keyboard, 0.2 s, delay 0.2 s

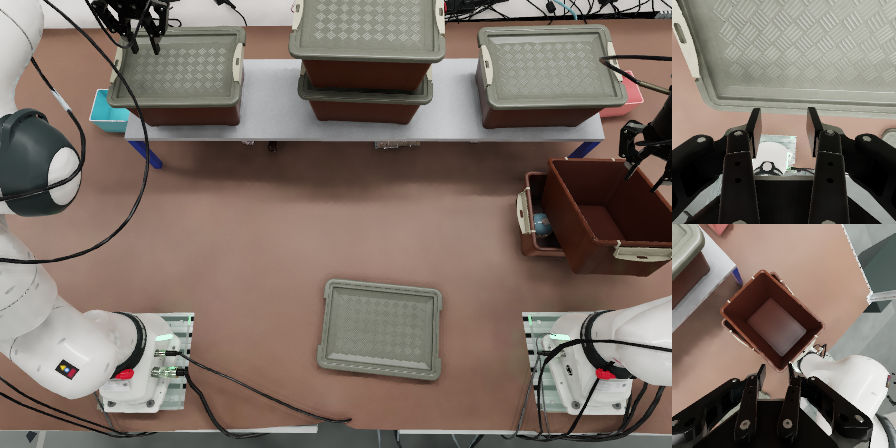R 514 642 297, 12 96 -26, 68 -27 -69, 40. L -404 645 604, -8 95 -30, 100 8 -1, 40. Camera 1036, -2 95 32, 100 3 0

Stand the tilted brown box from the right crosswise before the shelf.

R> d25 f4 s12 k3 e12 l1 L> x1
